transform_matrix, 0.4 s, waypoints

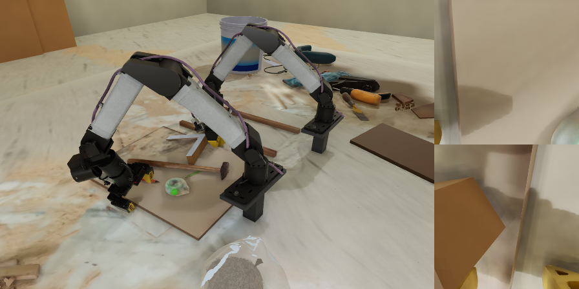R 315 -7 20, -28 29 -91, 12 -93 -33, 41. L 300 392 32, -1 -46 -89, 15 -88 46, 88. Camera -366 872 649, 53 -69 -49, -79 -62 0
right matrix: 0.951 0.123 -0.283 0.315 0.207 -0.935 0.289 -0.007 -0.229 -0.334 -0.915 0.020; gripper: 0.041
left matrix: 0.989 0.147 -0.009 0.300 0.127 -0.877 -0.463 0.392 -0.076 0.457 -0.886 0.032; gripper: 0.088

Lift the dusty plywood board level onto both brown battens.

right matrix: 0.957 0.117 -0.267 0.314 0.191 -0.943 0.272 0.004 -0.220 -0.311 -0.925 0.016; gripper: 0.040
left matrix: 0.991 0.130 0.033 0.312 0.132 -0.897 -0.422 0.386 -0.025 0.422 -0.906 0.034
